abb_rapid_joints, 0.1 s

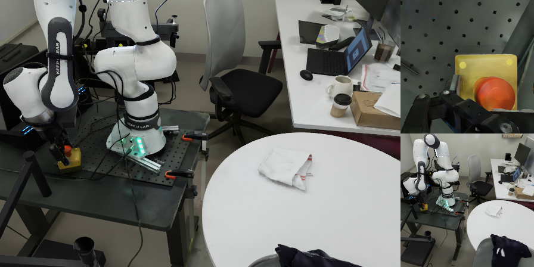R joints -69 -10 -85 -166 -17 151 18, 162 -230 170, -7 22 -97, 90 44 4, 84. Camera 874 427 984, -74 -19 -64, -23 97 -1
MoveAbsJ [-68.7,-10.4,-85.1,-166.3,-17.4,151.3,17.8], vmax, fine, tool0;
g_MoveTo 84.4;

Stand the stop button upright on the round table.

MoveAbsJ [-69.6,-10.8,-84.4,-166.3,-17.8,151.1,18.0], vmax, fine, tool0;
